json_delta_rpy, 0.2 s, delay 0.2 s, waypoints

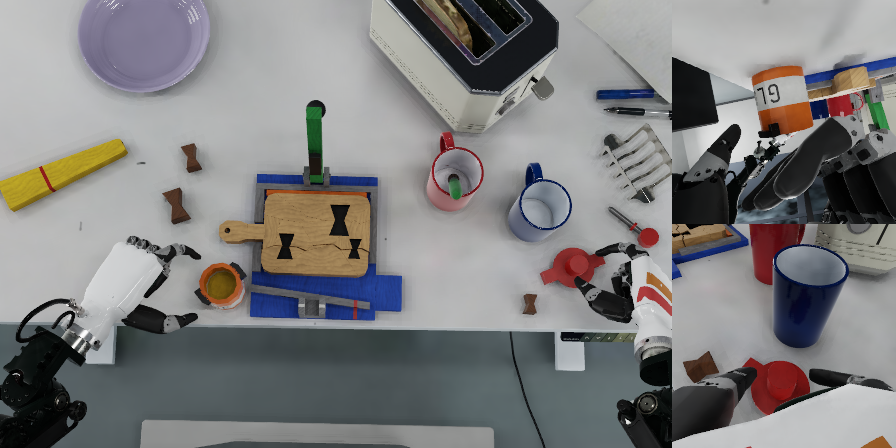R 388 -376 67, 54 64 -55, 80 -60 8, 39, tips -51 103 197, -57 161 213, -54 106 159, -75 108 152, -95 111 146. L 350 163 59, 4 -91 -41, 98 -5 20, 72, tips 32 91 188, 35 192 196, 42 129 142, 58 138 132, 77 145 123. Camera 166 -37 1260, 22 1 -97, 3 -100 0

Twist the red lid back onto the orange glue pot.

{"right": {"position": {"x": -0.9, "y": -0.1, "z": -0.1}, "rotation": {"roll": 0.0, "pitch": 0.0, "yaw": -0.1}, "grip": 0.45, "thumb": {"thumb_x": 0.1, "thumb_y": 0.4, "thumb_z": -0.1}, "index": {"index_x": 0.0, "index_y": -0.4, "index_z": 0.0}}, "left": {"position": {"x": -0.2, "y": 0.6, "z": -6.9}, "rotation": {"roll": -1.0, "pitch": 0.5, "yaw": 1.4}, "grip": 0.68, "thumb": {"thumb_x": 0.0, "thumb_y": -0.1, "thumb_z": 0.0}, "index": {"index_x": 0.0, "index_y": 0.1, "index_z": 0.0}, "ring": {"ring_x": 0.0, "ring_y": 0.0, "ring_z": -0.1}}}
